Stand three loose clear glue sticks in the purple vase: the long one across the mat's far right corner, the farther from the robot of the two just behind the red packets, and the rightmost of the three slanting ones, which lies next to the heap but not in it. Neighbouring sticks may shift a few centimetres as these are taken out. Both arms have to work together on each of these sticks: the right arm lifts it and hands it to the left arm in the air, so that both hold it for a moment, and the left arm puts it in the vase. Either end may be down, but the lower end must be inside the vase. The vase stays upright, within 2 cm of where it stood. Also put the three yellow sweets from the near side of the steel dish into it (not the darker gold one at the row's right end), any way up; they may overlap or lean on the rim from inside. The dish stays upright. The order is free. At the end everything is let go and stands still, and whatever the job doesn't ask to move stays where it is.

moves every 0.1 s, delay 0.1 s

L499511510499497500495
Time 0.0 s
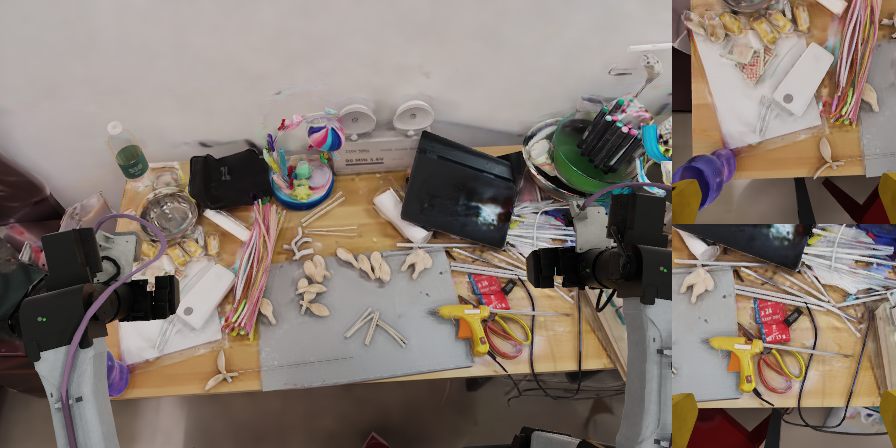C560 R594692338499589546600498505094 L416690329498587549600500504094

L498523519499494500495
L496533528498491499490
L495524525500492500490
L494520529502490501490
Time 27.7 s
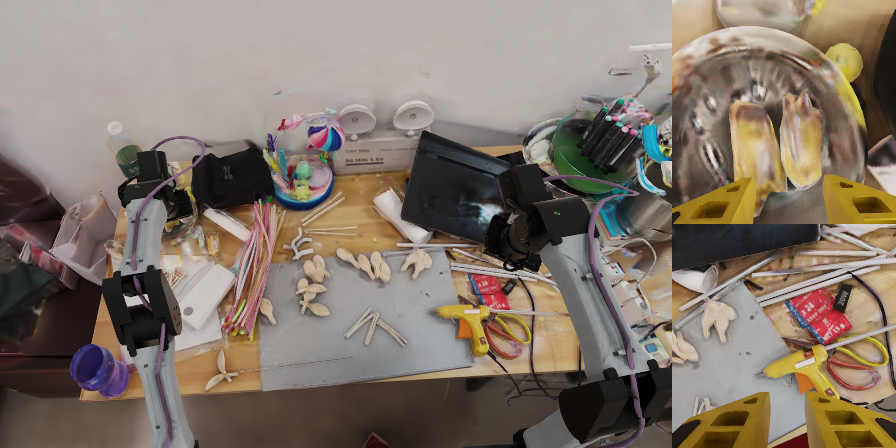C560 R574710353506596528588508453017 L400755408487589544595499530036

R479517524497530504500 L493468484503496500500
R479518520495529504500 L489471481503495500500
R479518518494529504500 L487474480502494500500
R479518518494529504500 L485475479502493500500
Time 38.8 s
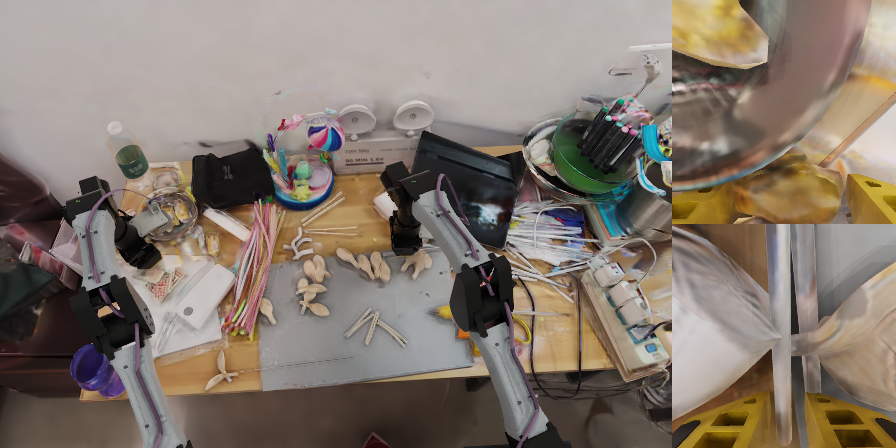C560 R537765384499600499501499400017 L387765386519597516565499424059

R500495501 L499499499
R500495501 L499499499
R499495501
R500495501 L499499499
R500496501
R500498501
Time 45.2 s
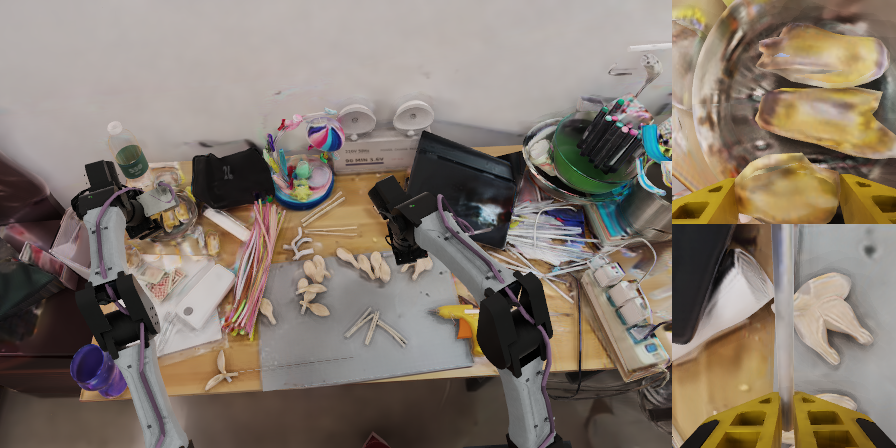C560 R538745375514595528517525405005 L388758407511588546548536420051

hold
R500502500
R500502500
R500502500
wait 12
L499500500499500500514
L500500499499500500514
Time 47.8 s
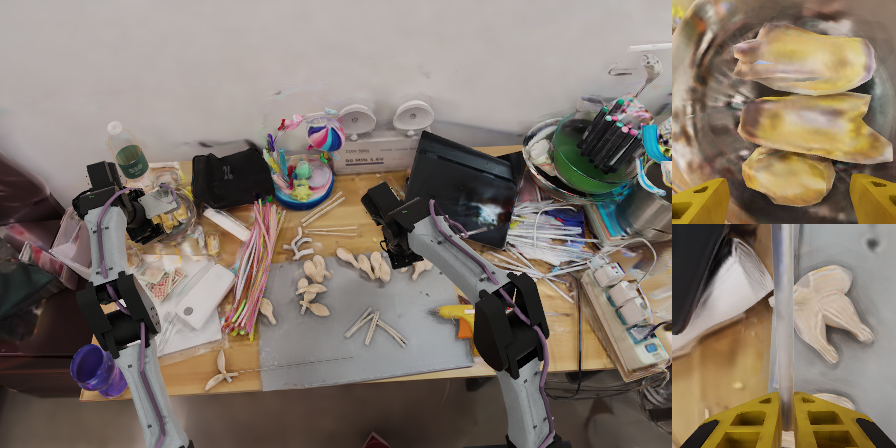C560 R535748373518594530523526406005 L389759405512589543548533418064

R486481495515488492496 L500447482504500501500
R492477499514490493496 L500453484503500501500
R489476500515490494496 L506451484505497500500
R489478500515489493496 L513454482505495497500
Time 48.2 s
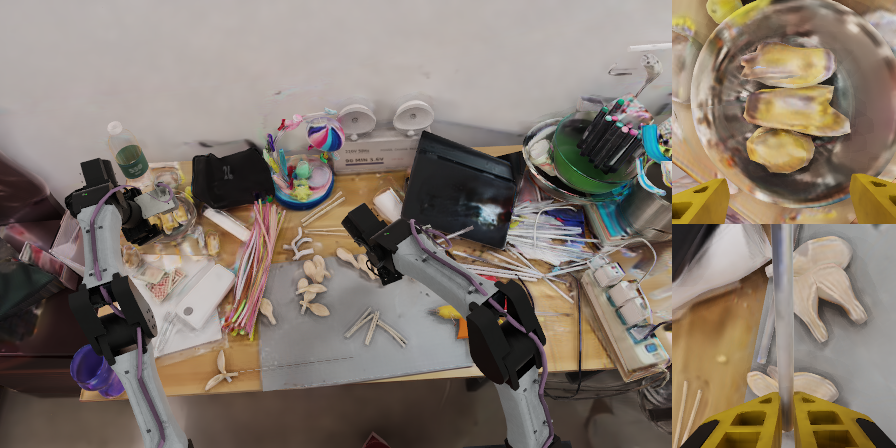C560 R530749369522590538534529411005 L391752400513590542547531418064

R491481498514490492496 L518458478504493496500
R489480497514489492496 L522453483506492495500
R487478497515488492496 L528452486507491495500
R489478497515489493496 L532456488507492494500
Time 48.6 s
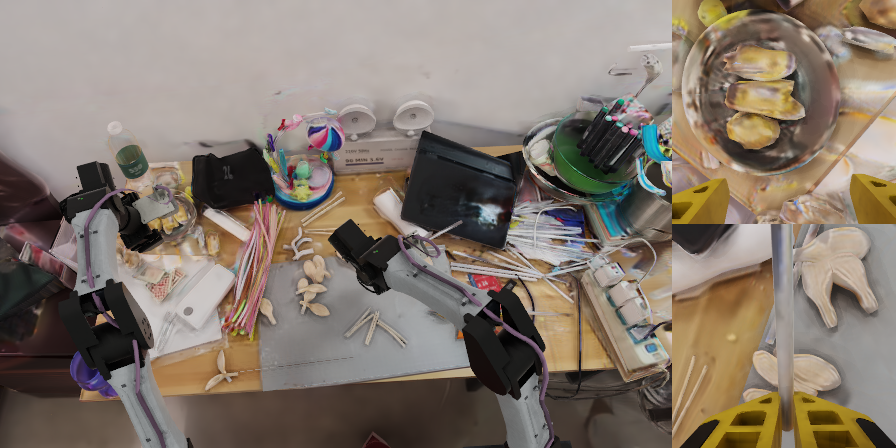C560 R525748366524583550547534419005 L395743391514590541553528420064

R488477497515488492496 L534458486507491494500
R487477498516488492496 L533459485507491493500
R488477498515489492496 L530461484506490493500
R487477498515489492496 L530459485507490493500
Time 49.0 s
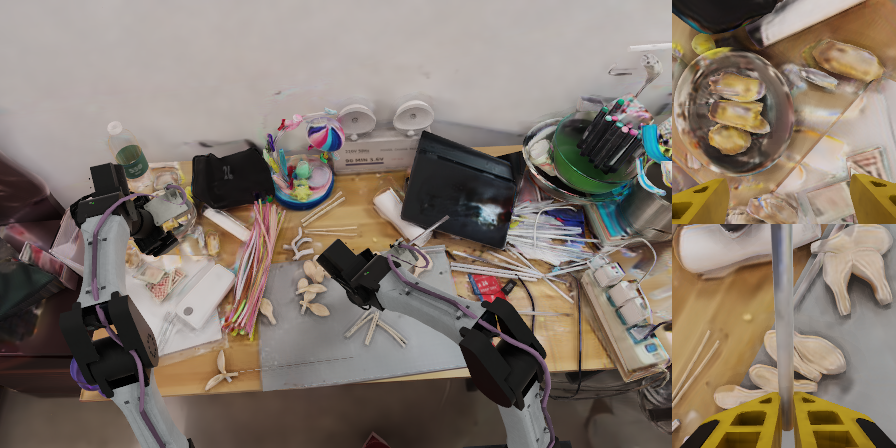C560 R520747363524575561560538430005 L406736385516589542559526423064

R487476498515489492496 L532460484507490493500
R488476498515489493496 L531462483506490493500
R487476497515489493496 L532462483506490493500
R486475497516489493496 L531462482505490493500
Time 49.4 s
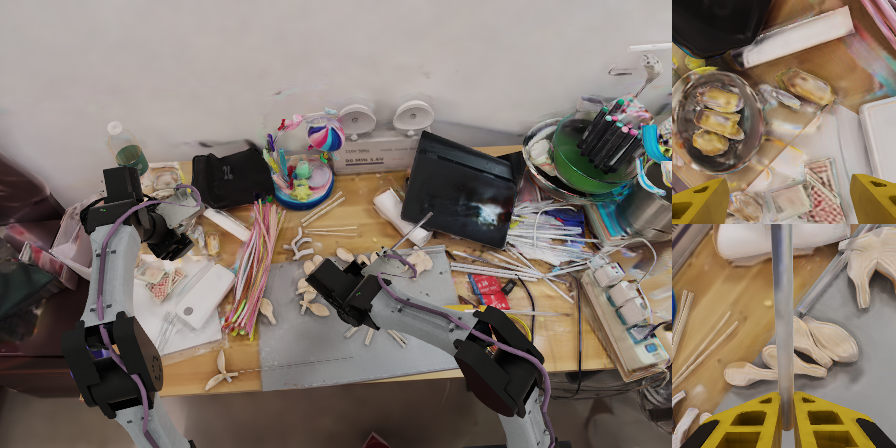C560 R516746361523568570570538440005 L415729380517588544565523427064

R486475497516489493496 L529465482505490493500
R485475497516489493496 L530465480504490493500
R485474497516489493496 L530467477503489493500
R486474498515490494496 L529468477503489493500
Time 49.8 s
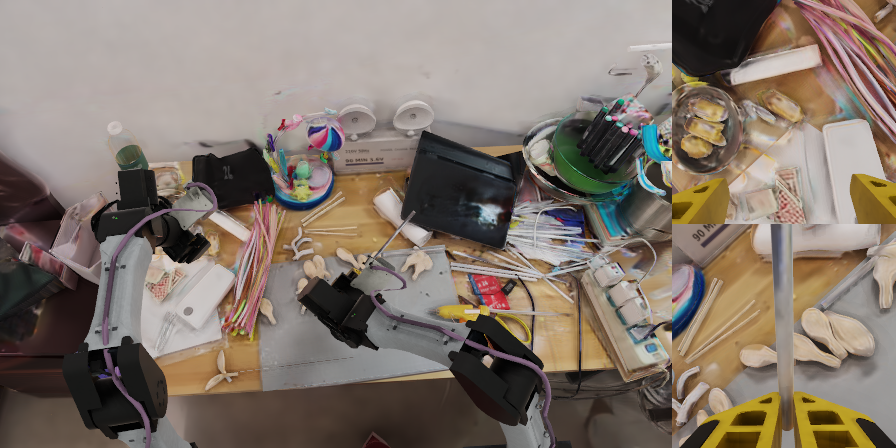C560 R510745358519557580582536455005 L427720374520586548571521433064

R485473497515489494496 L530468476503489493500
R484473496516489494496 L529468475502489492500
R485473496515489494496 L528470476502489493500
R484472496516489495496 L528471475502489492500
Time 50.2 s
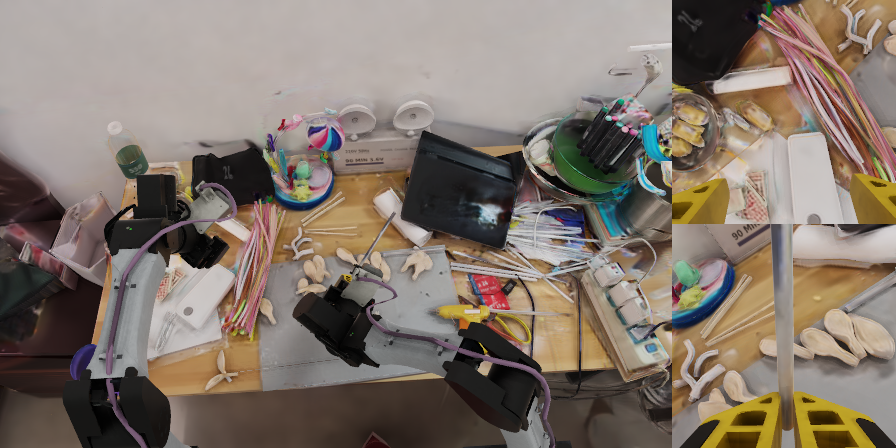C560 R506744356514547587590532469005 L437712368521584550577517438064

R483471496516489495496 L528471474502488492500
R484471496516490496496 L527472475501488493500
R482471495516489496496 L527471475502488493500
R482472495515489495496 L527471475502488492500
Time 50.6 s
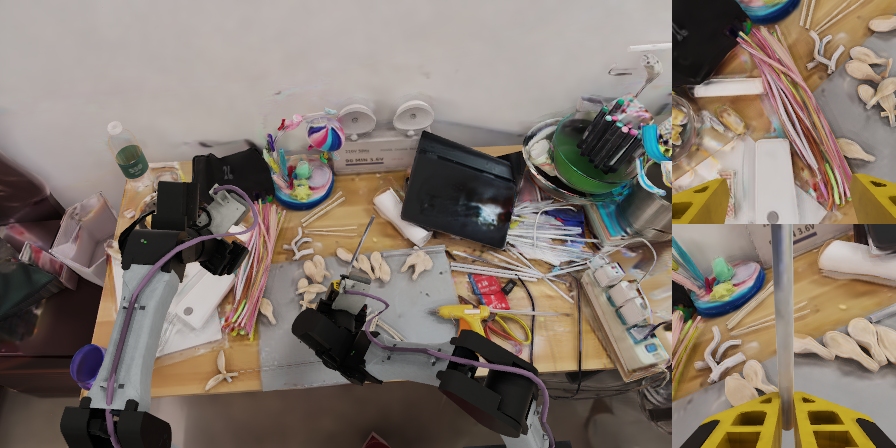C560 R501743353507537593595527482005 L446706362523583551581513443064

R483475495514489495496 L525470476502488492500
R482477494514489495496 L525468476503488492500
R482481493514489494496 L526466476503487492500
R483485493514489493496 L524465478504488492500
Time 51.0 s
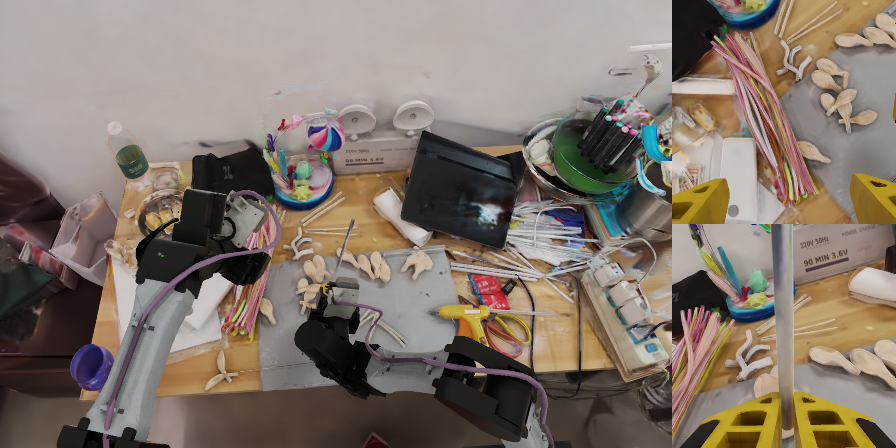C560 R495738351497524597598521498005 L458701354524583551585506448064

R483487492514489493496 L525465477505487492500
R484487492513488493496 L524468476505487492500
R483485492513488494496 L523472477504487492500
R486485494510490497496 L513475485504488493500
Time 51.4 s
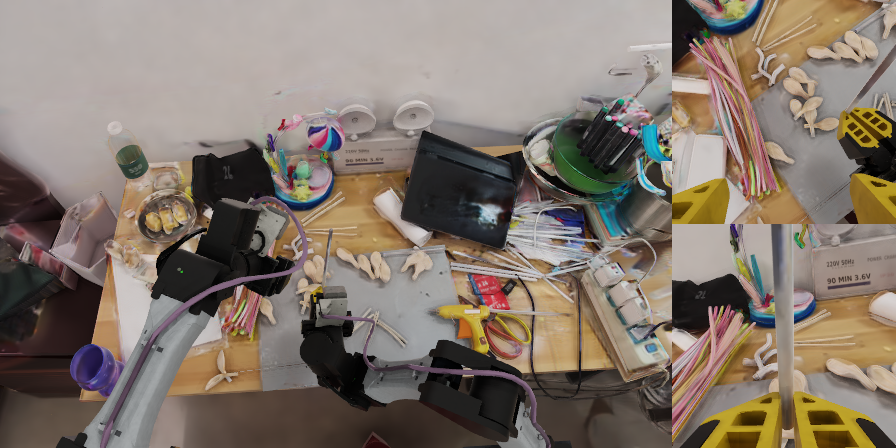C560 R491737348490514598599511509005 L469696346525581552589502454064

R487486495509490498496 L508480489505490495500
R489488495508491498496 L506484490505492496500
R489491494507491498496 L509486488505494497500
R490493494506491498496 L507488489505495497500
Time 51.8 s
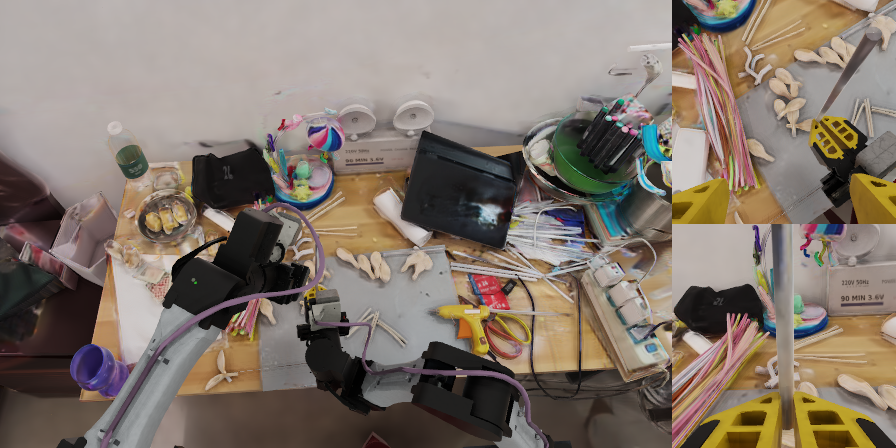C560 R488735347485508599599505515005 L475694342525581553591500458064

R491493494505492499496 L504490491505495497500
R492493495505492499496 L501491493504495497500
R492494495505493500496 L502491494504496497500
R493495495504493500496 L503490495505496497500
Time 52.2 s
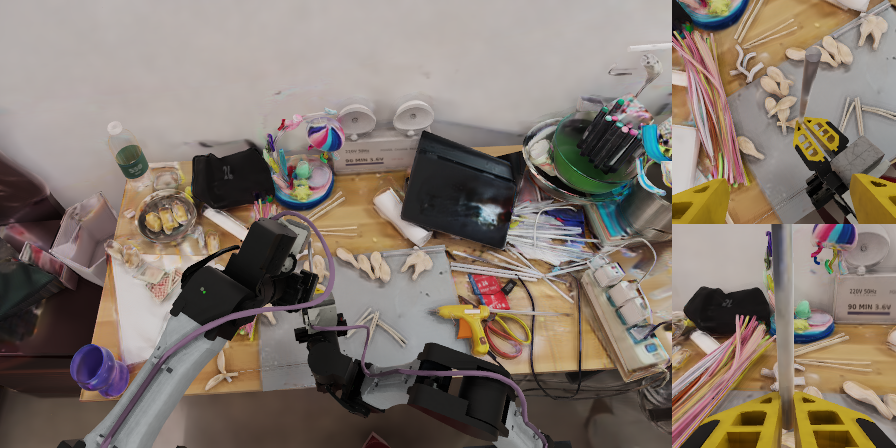C560 R486734346482505598598501518005 L478694339524581554591499459064

R493495495504493500496 L503491495505496498500
R494494495504493500496 L502491496505496498500
R495495496503494501496 L499490498505496497500
R496496496503495501496 L497489500505496497500
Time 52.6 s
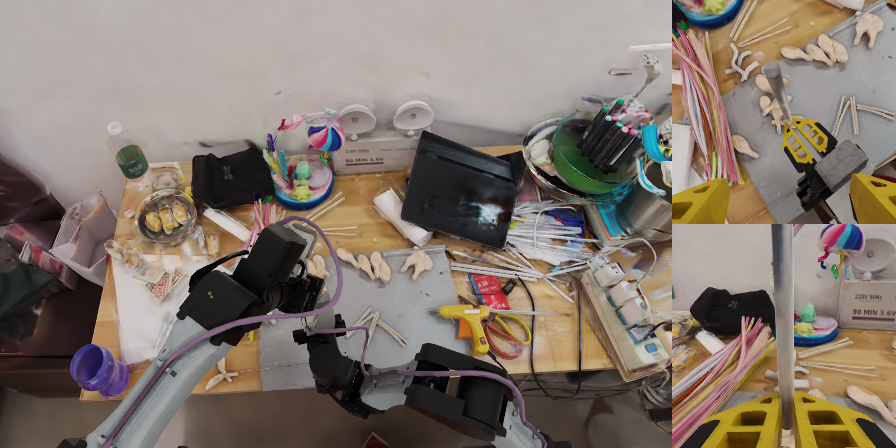C560 R485734346480504598598499521005 L480694338524581554591500459064

R497496496502495501496 L496489500505497497500
R497496496502495502496 L496488501505497497500
R497496497502495502496 L497488500505497497500
R497495498502496502496 L497488501505497497500
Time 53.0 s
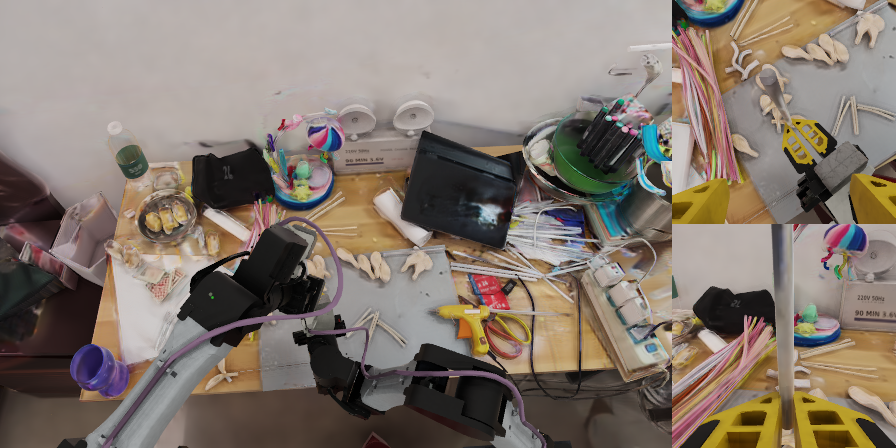C560 R485734345478503597597498522005 L480694337523581554592500460064

R497495499502497502496 L498489501504498497500
R499496499 L499493502503499498500
L501497502
L501500502
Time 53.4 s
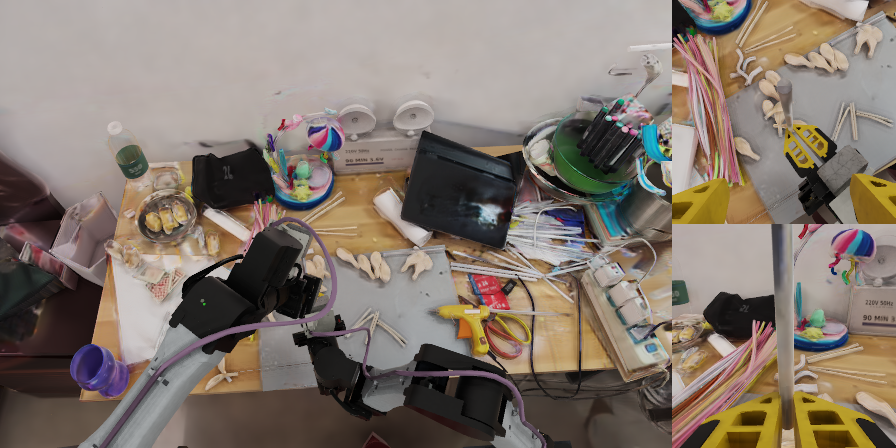C560 R484733345475501597597500525005 L479691337524578557592499462064

hold
hold
hold
hold
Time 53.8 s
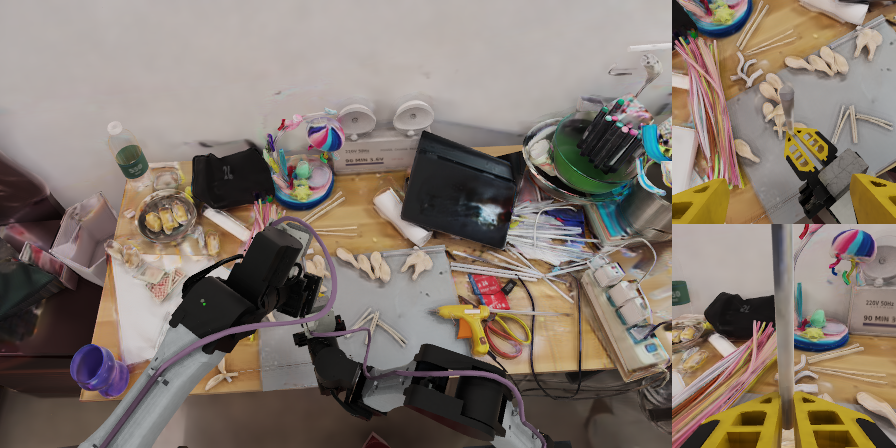C560 R484733344474501597597500526005 L479691337524578558593499462064

L504503510499500500465
L508504517499500500465
L511505522498500499480
L510502519
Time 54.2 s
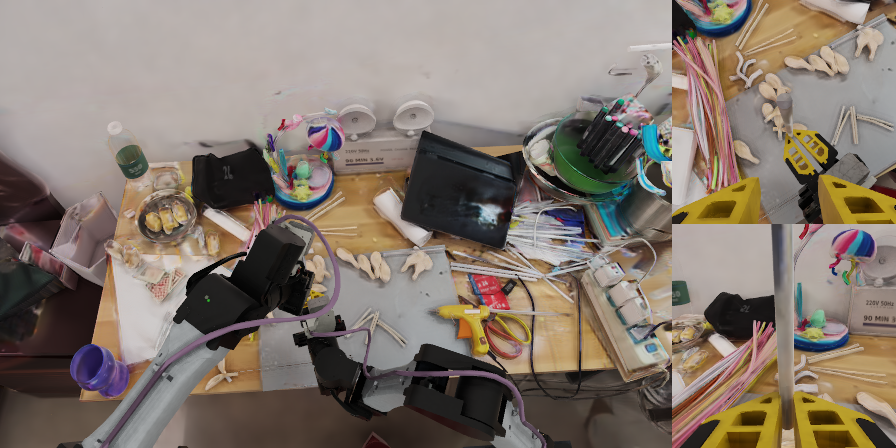C560 R484733344474501597597500526005 L480693339524579557593500462030

L508498517
L508495514
L508495514500502497500
L508498514
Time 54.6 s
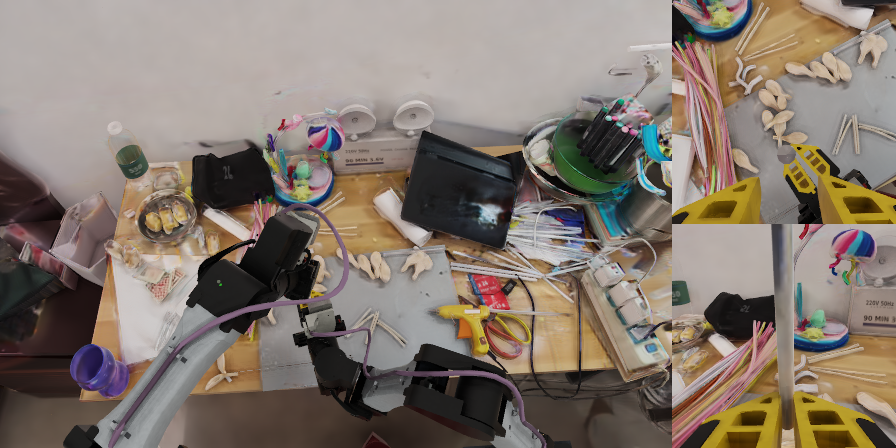C560 R484733344474501597597500526005 L482693344523579557593499463030

L507500513
L508499512
L508499512
L507498511
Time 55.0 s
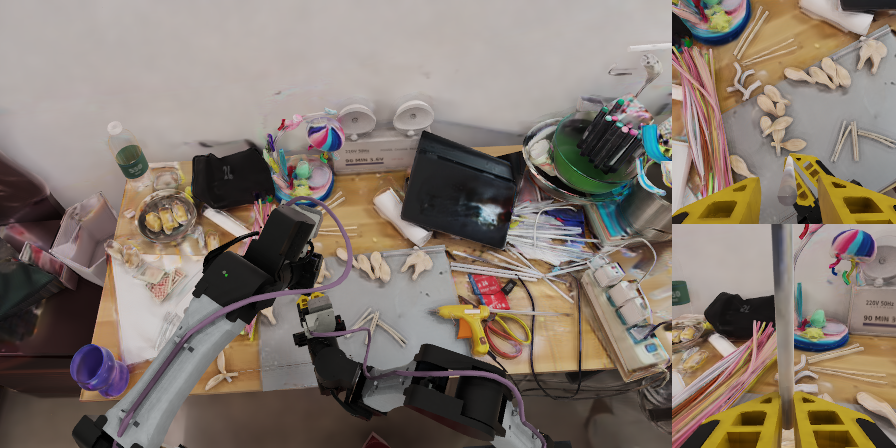C560 R484733344474501597597500526005 L483694347524579556593498464030

L505498509
L504497506
L503497505
L503497504
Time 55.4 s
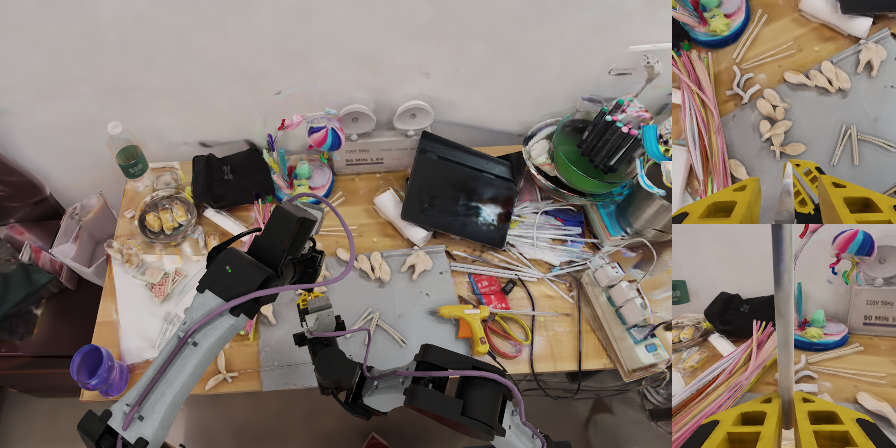C560 R484733344474501597597499526005 L484694348524579556593498464030

L502499503
L502500502
hold
hold
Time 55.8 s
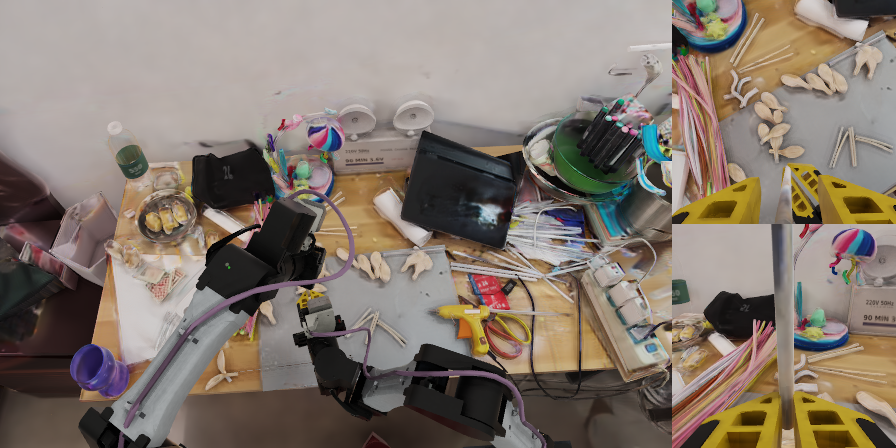C560 R484733344474501597597499526005 L485694349526579556592497462030

hold
hold
L499500499499499500470
L499501499499499500470
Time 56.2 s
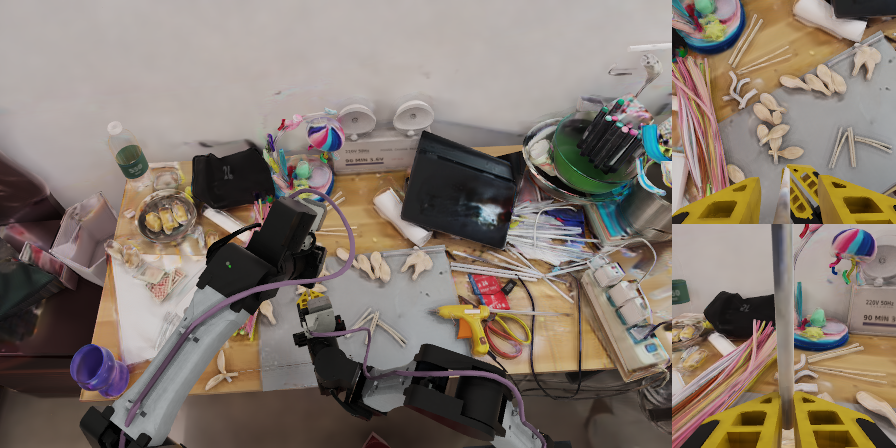C560 R484733344474501597597499526005 L485693349526579556592497462022

L499501499499500500487
L500501498499500500492
L500501498499500500492
L500501498499500500492
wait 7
